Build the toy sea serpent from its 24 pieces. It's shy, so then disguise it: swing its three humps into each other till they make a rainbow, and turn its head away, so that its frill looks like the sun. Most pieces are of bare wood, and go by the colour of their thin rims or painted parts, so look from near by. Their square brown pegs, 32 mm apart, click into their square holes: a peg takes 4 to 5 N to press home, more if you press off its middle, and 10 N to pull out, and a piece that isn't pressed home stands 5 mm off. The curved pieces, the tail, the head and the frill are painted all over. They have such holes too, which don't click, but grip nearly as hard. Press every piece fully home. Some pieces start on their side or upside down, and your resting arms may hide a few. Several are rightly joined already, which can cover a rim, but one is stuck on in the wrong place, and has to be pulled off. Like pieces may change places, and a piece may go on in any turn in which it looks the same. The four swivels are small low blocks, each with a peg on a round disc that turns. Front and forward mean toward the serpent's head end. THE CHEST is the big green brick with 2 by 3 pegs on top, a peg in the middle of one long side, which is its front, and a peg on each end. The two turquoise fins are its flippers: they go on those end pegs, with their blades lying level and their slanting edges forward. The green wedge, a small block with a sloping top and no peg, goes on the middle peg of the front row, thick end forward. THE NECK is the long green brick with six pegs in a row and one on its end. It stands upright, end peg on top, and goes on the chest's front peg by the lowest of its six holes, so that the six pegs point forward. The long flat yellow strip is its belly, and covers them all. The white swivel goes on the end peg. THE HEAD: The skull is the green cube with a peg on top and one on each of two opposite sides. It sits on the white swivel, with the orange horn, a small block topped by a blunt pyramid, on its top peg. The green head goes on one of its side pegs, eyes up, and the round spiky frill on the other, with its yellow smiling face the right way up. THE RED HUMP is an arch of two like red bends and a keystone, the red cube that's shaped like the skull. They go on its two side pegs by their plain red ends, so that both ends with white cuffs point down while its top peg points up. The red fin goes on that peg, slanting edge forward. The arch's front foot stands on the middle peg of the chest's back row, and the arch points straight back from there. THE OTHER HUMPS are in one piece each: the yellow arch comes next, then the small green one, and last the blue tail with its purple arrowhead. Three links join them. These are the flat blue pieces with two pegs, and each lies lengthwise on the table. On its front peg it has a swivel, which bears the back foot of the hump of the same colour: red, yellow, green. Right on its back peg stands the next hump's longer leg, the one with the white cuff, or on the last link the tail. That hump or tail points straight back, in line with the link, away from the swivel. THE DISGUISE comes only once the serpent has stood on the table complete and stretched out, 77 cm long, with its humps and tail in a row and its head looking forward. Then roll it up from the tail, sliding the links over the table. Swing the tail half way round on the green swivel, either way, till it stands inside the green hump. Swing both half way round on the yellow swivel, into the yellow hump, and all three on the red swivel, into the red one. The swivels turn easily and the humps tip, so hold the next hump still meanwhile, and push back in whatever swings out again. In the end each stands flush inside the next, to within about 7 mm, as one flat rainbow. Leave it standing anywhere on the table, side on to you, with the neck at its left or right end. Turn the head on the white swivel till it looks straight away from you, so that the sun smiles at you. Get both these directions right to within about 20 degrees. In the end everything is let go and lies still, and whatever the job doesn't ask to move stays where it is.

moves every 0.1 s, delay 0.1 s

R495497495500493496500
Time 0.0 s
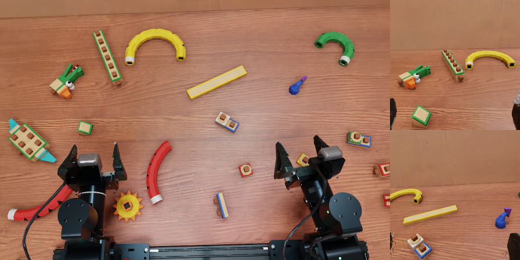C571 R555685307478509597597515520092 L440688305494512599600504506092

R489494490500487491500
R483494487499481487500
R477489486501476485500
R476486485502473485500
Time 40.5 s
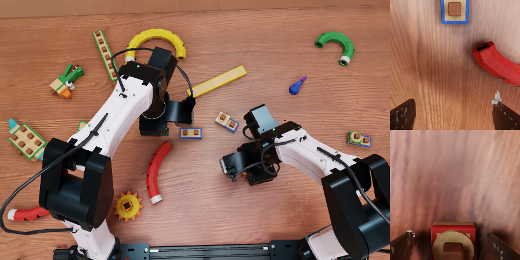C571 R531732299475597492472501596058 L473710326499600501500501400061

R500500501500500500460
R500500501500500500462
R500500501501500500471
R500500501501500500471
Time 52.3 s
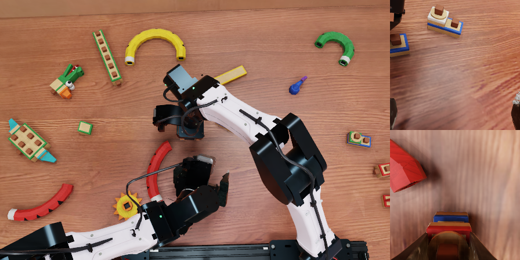C571 R489725327476597499499501600030 L507713296540558571591478466091

R500504500 L502498500
R500503500 L501498501
R499503501 L501498501
R499502501 L502498500
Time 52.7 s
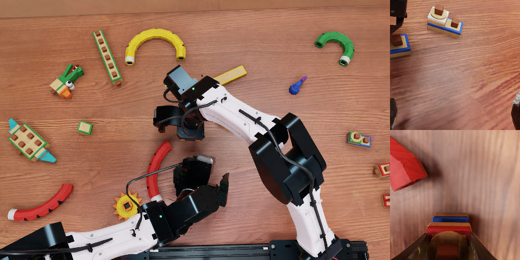C571 R489726326477597499499501600030 L507713296540558571591478466091

R499502501 L502498500
R499502501 L501498501
R499502501 L501498501
R499502501 L501498500
R499502501 L502498500
L502498500
L501498501
L501498501
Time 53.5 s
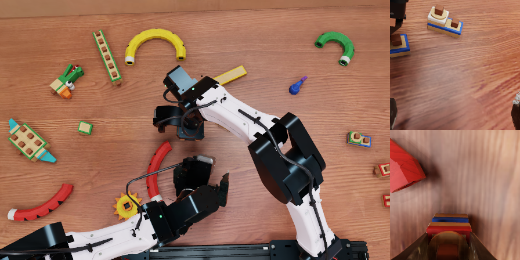C571 R489727327476597499499501600030 L507713296540558571591478466091

L501498500
L502498500
R501503499 L501498501
R501506499 L501498501
R504511497499500499490 L502498500
R506514495498500498490 L502498500
R508518494496500496490 L501498501
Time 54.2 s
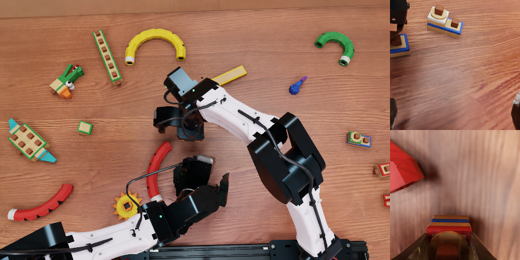C571 R489728327476597499499500600030 L508713296540558571591478466091

R510522492495500495490 L501498501
R510522492495500495490 L502498500
R510522492495500495490 L502498500
R510522492495500495490 L501498501
R510522492495500495490 L501498501
R510522492495500495490 L502498500
R505512496497500497490 L502498500
R500501499500500500490 L501498501
R501502499 L501498501
R501502499 L501498500
R501502499 L502498500
R501503499 L502498500
R501503499 L501498501
R501503499 L501498501
R501503499 L501498500
R501503499 L502498500
R501502499 L502498500
R501503499 L501498501
R501503499 L501498501
R501503499 L502498500
R501503499 L502498500
R501503499 L501498501
R501502499499500500532 L501498501
R501503499499500500532 L502498500
R501502499499500500526 L502498500
